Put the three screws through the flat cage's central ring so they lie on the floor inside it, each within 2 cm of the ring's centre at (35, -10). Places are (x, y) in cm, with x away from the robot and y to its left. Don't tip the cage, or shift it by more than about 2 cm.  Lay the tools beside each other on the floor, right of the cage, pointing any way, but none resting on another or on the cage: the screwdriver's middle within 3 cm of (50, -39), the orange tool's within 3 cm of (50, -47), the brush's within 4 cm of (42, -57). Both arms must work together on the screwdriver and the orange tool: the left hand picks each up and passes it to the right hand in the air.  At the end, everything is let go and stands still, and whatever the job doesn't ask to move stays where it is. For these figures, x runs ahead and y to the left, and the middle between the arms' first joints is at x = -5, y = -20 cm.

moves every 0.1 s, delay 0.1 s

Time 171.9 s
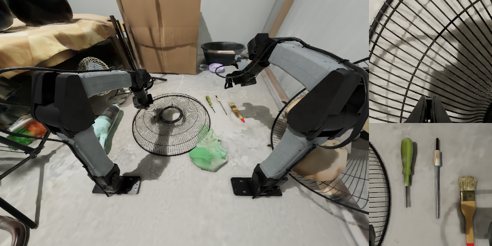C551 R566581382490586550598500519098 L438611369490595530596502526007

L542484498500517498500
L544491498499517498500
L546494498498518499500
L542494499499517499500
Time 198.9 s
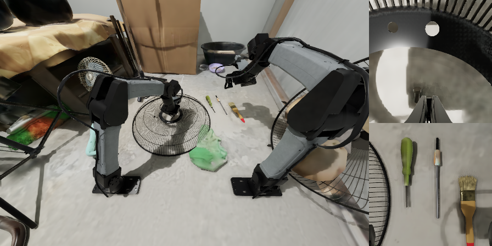C551 R566581382490586550598501519098 L476628368508598519593499463006

L498519497497500502511
L498517497497500502507
L499511497
L500504500
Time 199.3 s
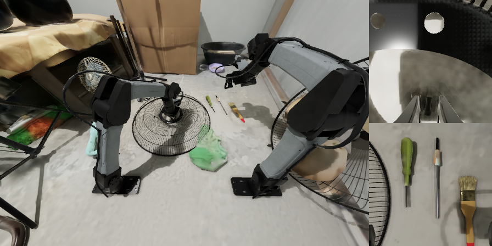C551 R566581382490586550598501519098 L475633367506598516593500464018

hold
L500494499
L499489498499500500500
L498478497
L498467496498500501500
L496453504504499502500
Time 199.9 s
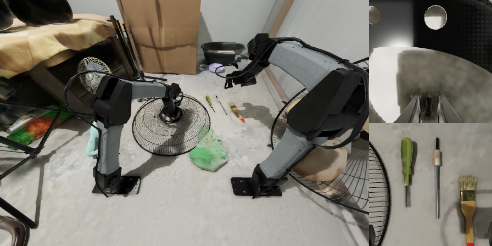C551 R566581382490586550598501519098 L475631366505599514593500464018

L494442512511498502500
L480446508514497503500
L467449503515496503500
L457454499515496502500
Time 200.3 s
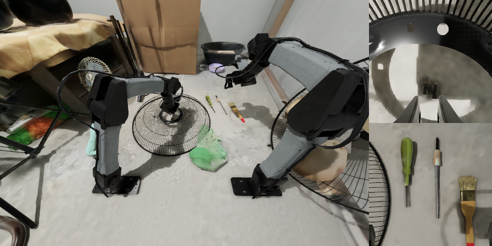C551 R566581382490586550598501519098 L472621367503598522593505465018

L452463499514496502500
L449469502513497502500
L451472503513498502500
L464474504512499502500
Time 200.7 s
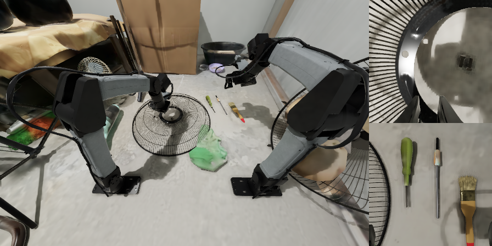C551 R566581382490586550598501519098 L457615365500596529595509470018

L465473503512500502500
L463473503512500502500
L455473500512499502500
L462474502511499501500
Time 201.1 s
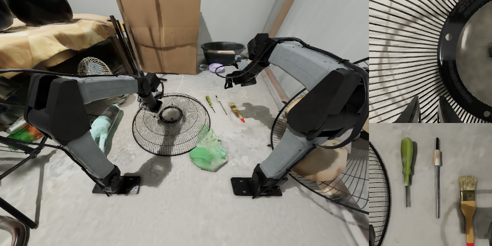C551 R566581382490586550598501519098 L446612363498594535595512473018

L464473502512499501505
L464474501512500501505
L457475498512500502500
L465476499510500501500
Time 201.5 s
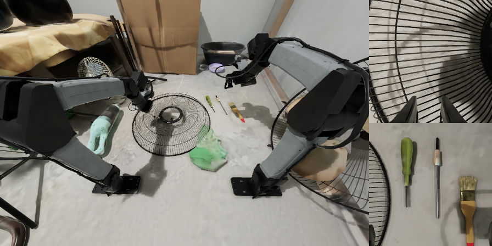C551 R566581382490586550598501519098 L434609362495591541596515477022

L467475500511501501500
L466475500511501501500
L459476497512501501500
L468476499511501501500
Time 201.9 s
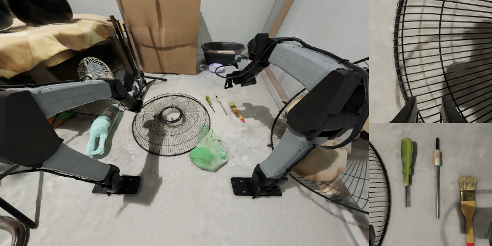C551 R566581382490586550598501519098 L421605360492588546597518481022

L470476499512502500505
L469477499512502500505
L461477497512501500500
L469478499511502501500
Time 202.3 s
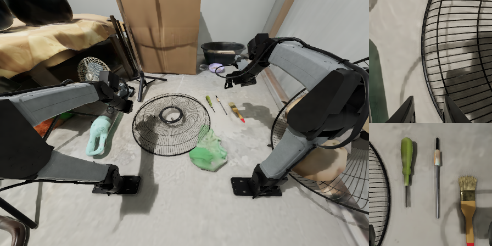C551 R566581382490586550598501519098 L409603358491585552597519485026

L471477500512503501500
L470479500513503501500
L462479498514502502500
L469479500513502502500
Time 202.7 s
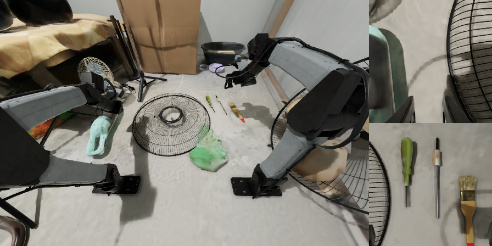C551 R566581382490586550598501519098 L398601356489582556597520490026

L471479502513503503500
L469480502514503503500
L460482500515502503500
L468482500513502504500
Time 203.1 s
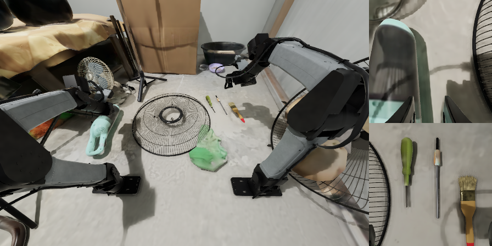C551 R566581382490586550598501519098 L386600354487578561598521494026

L470482503514503505505
L468485504514503505505
L461489503514502505500
L466489503512502505500
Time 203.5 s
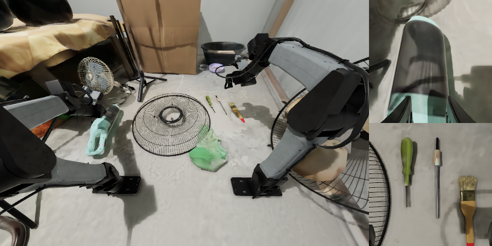C551 R566581382490586550598501519098 L375600352483572567597524499031

L469494506511503505500
L468497506511503505500
L460501505511501505500
L468499504510501505500
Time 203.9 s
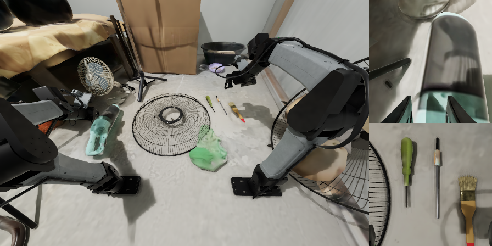C551 R566581382490586550598501519098 L363603351480569570597525503031

L469500507510502506500
L469501508511502506500
L463506508511501506500
L462511508510500506500
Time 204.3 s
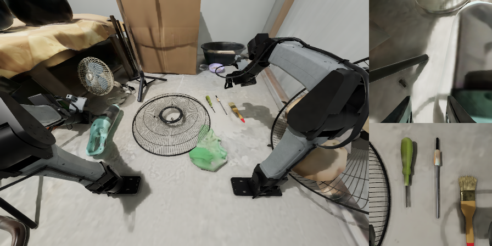C551 R566581382490586550598501519098 L353610351478565572596525507031

L464512510510501506500
L473504511510502506500
L475502512510502507500
L476499513510502507500
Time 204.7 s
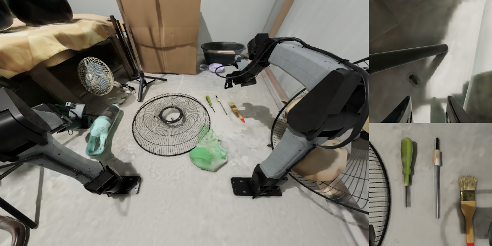C551 R566581382490586550598501519098 L345619352476563574596525510031

L478499512510502507500
L481499511509501506500
L483495512509501506500
L486494512508502505500
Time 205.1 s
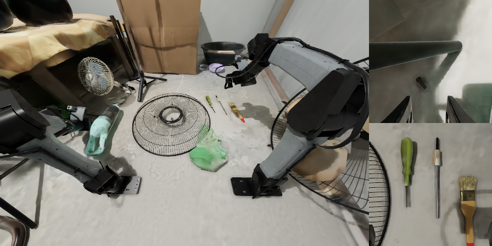C551 R566581382490586550598501519098 L341624354474560576596527511031

L488494511507501504500
L490492510506501503500
L492492509506501503500
L493493509505502502500
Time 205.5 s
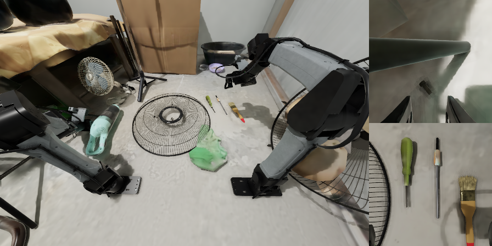C551 R566581382490586550598501519098 L339626355473558577595528513031

L494495509505502502500
L494496509504502501500
L495494508504502501500
L496492508504502501500
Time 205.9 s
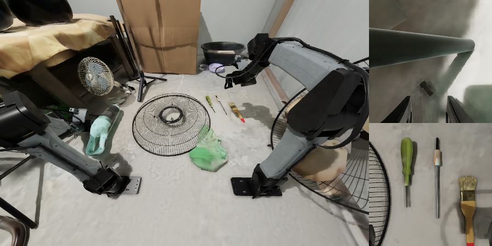C551 R566581382490586550598501519098 L338629356473558577595528513031

L496490507504502502500
L496489507504502502500
L496489506504502502500
L496489506504502502500
L497489507504502502500
L497490506504501502500
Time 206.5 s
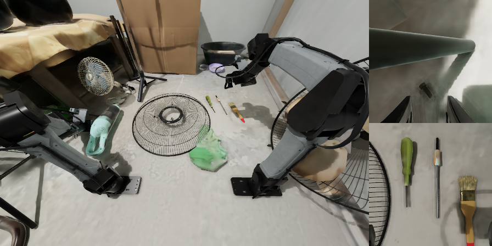C551 R566581382490586550598501519098 L338628357473557578595528512031

L497493504503501501500
L498496501
L499498500
hold
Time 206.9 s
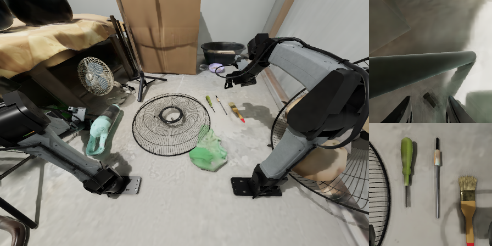C551 R566581382490586550598501519098 L338626358474554580595528512031

L499501498
L499501498
L499501498
L499501498
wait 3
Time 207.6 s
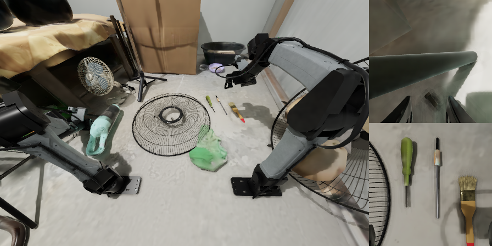C551 R566581382490586550598501519098 L337626358474554580595528512031

hold
L498504499499499501500
L496506499499499502500
L495512500
L494516501
L494513501
L495513501
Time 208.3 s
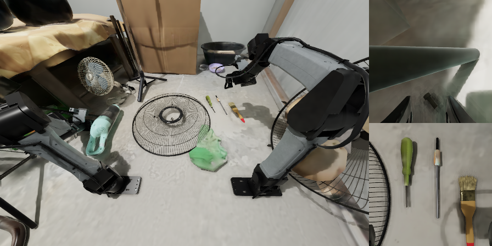C551 R566581382490586550598501519098 L336628359474552581595530511031

L496515500497497499500
L497516499497496498500
L497518498496496497500
L498519498496496497500
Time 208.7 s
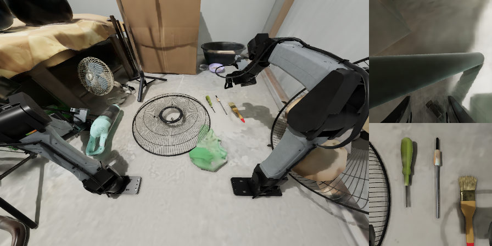C551 R566581382490586550598501519098 L336629361473550582594532511031

L499521498495496497500
L500522498495495497500
L500521496495495496500
L499519495495495496500
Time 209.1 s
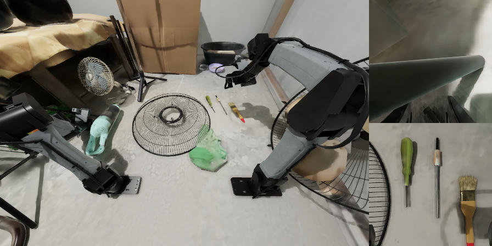C551 R566581382490586550598501519098 L336630362474550583594532510031

L499517493495495496495
L499517493494495496495
L499517493494495496492
L499517493494495496492
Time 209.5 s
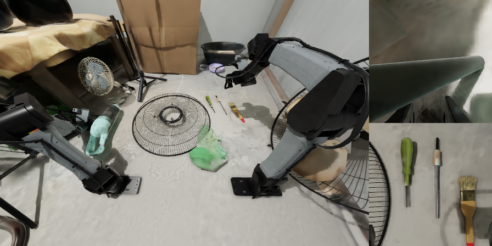C551 R566581382490586550598501519098 L336630362474549583594533511025

L499516493495496496495
L500516492495496496500
L500515492495496496500
L500515492495496496500
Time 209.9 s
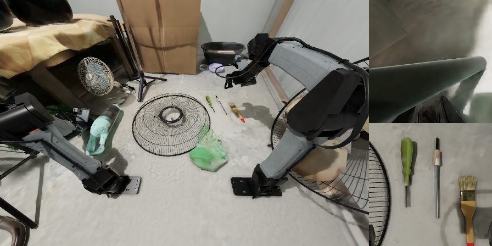C551 R566581382490586550598501519098 L336631363473550582594533511020

L500515492495496496500
L500515492495497496500
L500515492495497496500
L500515492495497496500
L500515492495497496495
L501514492495497496500
L501514491495497496492
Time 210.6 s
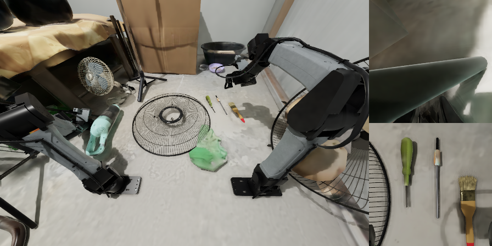C551 R566581382490586550598501519098 L336631363473550582594533511015

L501514491495497496493
L501514491495497496495
L501514491495497496495
L501514491495497496495
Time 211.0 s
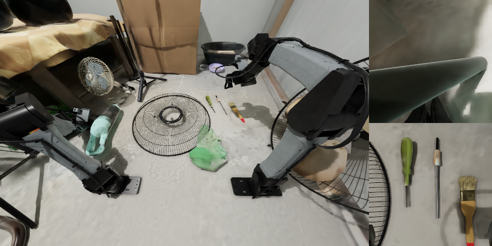C551 R566581382490586550598501519098 L336631363473550582594533511003

L501514491495497496500
L501514491495497496500
L501514491495497496500
L501514491495497496500
L501514491495497496500
L501514491495497496500
L501514491495497496500
L501514491495497496500
L501514491495497496500
L501514491495497496500
L501514491495497496500
L501514491495497496500
L501514491495497496500
L500514491495497496500
L501507494498498498500
L501500497500500500500
L500498492498499501500
L499496488497499502500
L499494486497498503500
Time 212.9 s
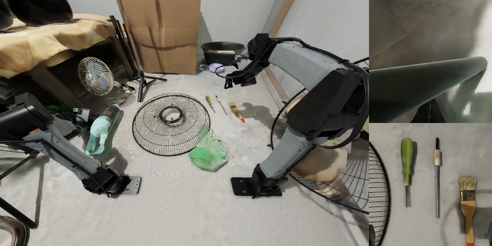C551 R566581382490586550598501519098 L336631363473550582594533511000

L499494485497498502500
L499489483497498503512
L499483481498498503512
L499484483499499503521
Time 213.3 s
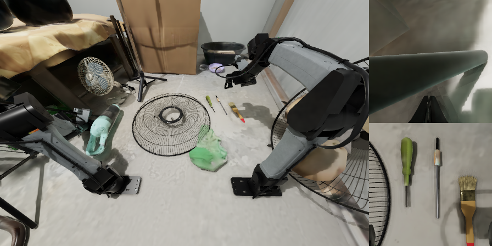C551 R566581382490586550598501519098 L336631360471552580593535511011

L499484487500499503513
L497485493502500503507
L497485494502500503500
L497484495503500503500
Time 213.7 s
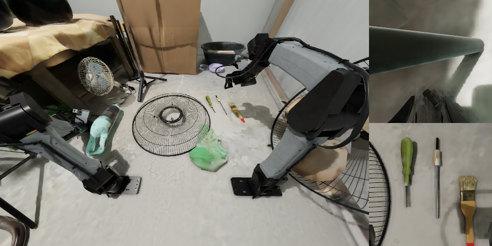C551 R566581382490586550598501519098 L336631358470554579593535511023

L497484495503500503500
L497484498503500503500
L499482504504501504500
L503484509503503504500
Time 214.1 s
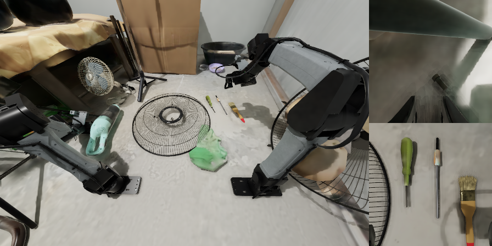C551 R566581382490586550598501519098 L334630354468555577593535514023

L504488510503504504500
L502491508503503503500
L502492508503503503500
L502493508502503503500
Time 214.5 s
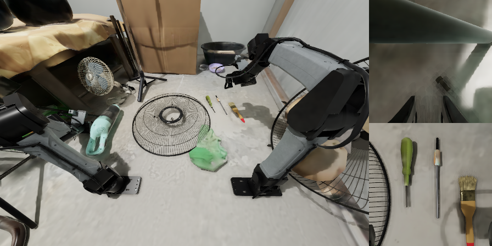C551 R566581382490586550598501519098 L334629354467554577592535514023

L502493507502503503500
L501494506502502502500
L499498501
L498502498
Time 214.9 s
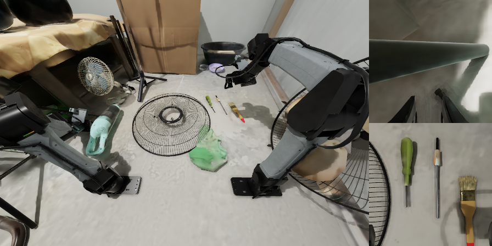C551 R566581382490586550598501519098 L335626357468551580592538513023

L499503498
L499503498
L499503498
L499503499
L500503499
L500504499
L501504499
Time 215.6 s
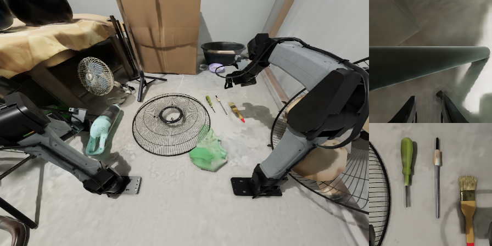C551 R566581382490586550598501519098 L335626357468551580592538513023

L500504499
L500503499
L500503499
L500502499
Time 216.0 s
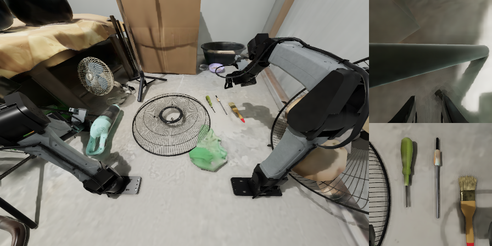C551 R566581382490586550598501519098 L335626357468551580592537513023

L500502499
L500502499
L500502499
L499504502
L499506504
L499510508
L500513509
L500512508
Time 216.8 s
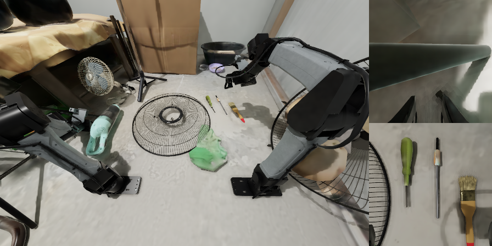C551 R566581382490586550598501519098 L334628358469552580592537512023

L501510508
L499509508
L498507507
L498507507
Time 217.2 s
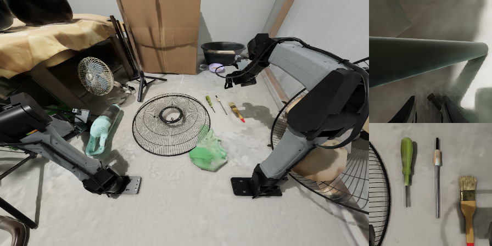C551 R566581382490586550598501519098 L335630360470552580592537511023

L498506505
L498507504
L498508503
L499508502
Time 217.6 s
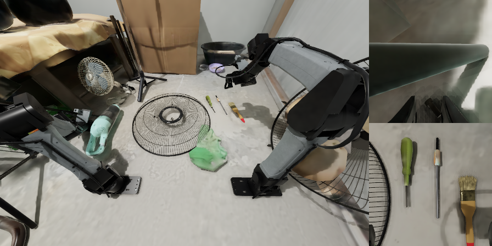C551 R566581382490586550598501519098 L335631361469551580592537511023

L499507501
L499507501
L500507500
L499507500
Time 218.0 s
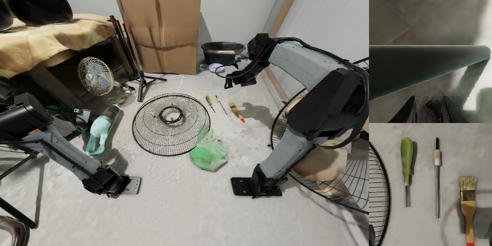C551 R566581382490586550598501519098 L335631361469551580592538512023

L500507500
L500507499
L501507498
L502507498
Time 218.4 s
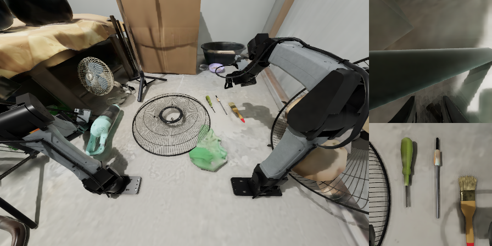C551 R566581382490586550598501519098 L334631361467550580591539513023

L502506498
L502506497
L502506497
L502506498
L502506498
L503506498
L502506498
L502506497
L502506498
L502506498500500499500
L503506498501500500500
L503506498
L503507497
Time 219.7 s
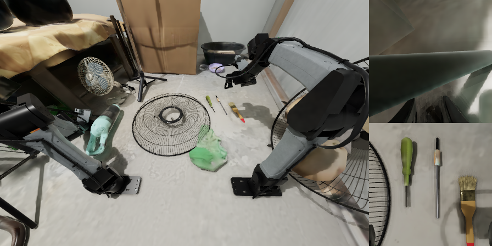C551 R566581382490586550598501519098 L334631362467548581591539514023

L503507496499500499495
L503507495499501499495
L504508495498501499493
L504508496
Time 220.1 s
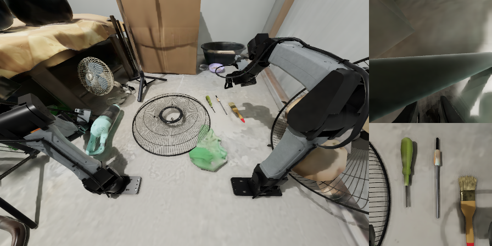C551 R566581382490586550598501519098 L334631362467548581591539514017

L505508496498501499495
L504508496
L504508496
L505508496
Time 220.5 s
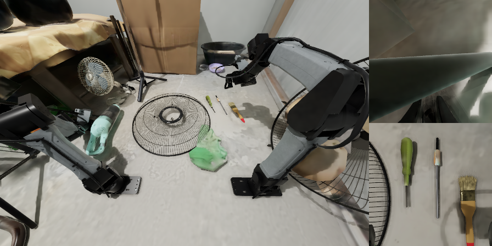C551 R566581382490586550598501519098 L334631362467548581591539514013

L505509496
L505508496
L504508496
L504508496
L504508495
L504508496
L505508496
L505508496
L505508496
L504509496
L503504496499500500500
L501500497
L502499496497503500500
L503497495495506501500
L503497494492509502500
L504496491491511503500
L503495491493510504505
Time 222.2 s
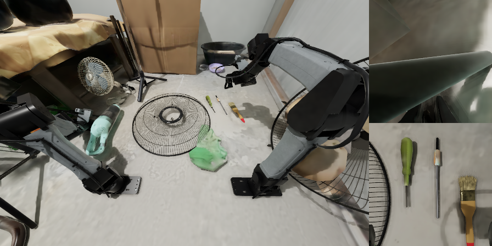C551 R566581382490586550598501519098 L335632363471552581592539508013

L503495491495507503505
L503495492497505503511
L503495494498504503508
L504497494498504502505
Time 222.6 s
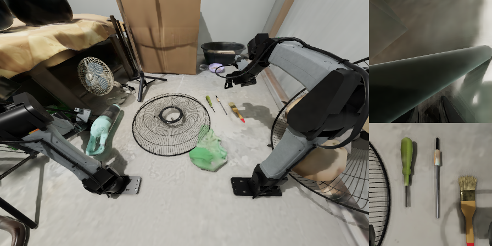C551 R566581382490586550598501519098 L334631362473553580591540505024

L505499495498504502500
L505501495498503501500
L504502496499503501500
L505503495499503501500
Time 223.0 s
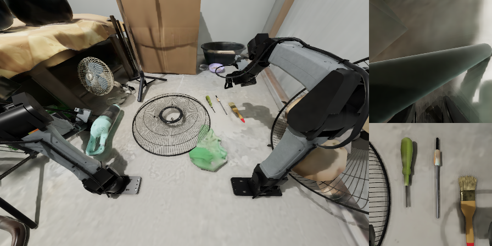C551 R566581382490586550598501519098 L334631362473553580591541503024

L505504495499503501500
L505504494
L505505494
L506505494
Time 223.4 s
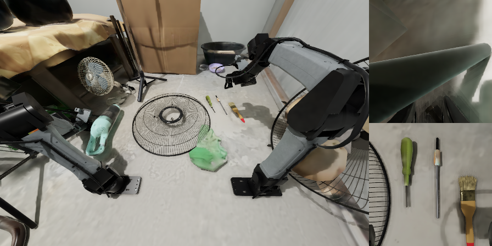C551 R566581382490586550598501519098 L334631362473553580591542503024

L506505494
L506505494
L506505494
L505504495
L504504496
L504504496
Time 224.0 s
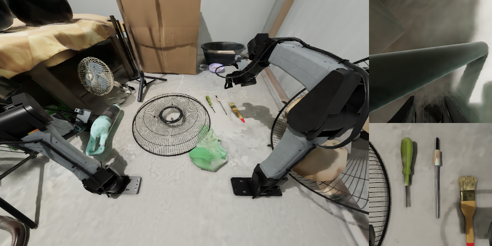C551 R566581382490586550598501519098 L335631361474552581590543502024

L504504496
L504504496
L504505496
L504505496498500498496
L503505496
L503505496498500499495
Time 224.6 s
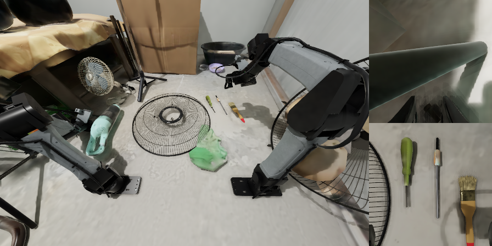C551 R566581382490586550598501519098 L335631361474552581590543501021

L502505496
L501505496
L500505496
L500505496498499499495
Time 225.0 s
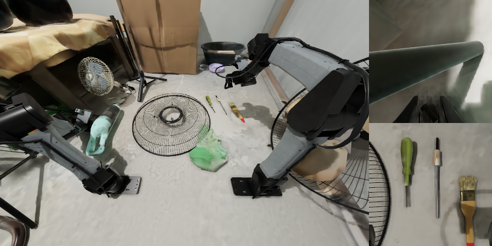C551 R566581382490586550598501519098 L335631361475552581590543501018

L500505497498499499495
L499505497498499499495
L498505497
L498504497
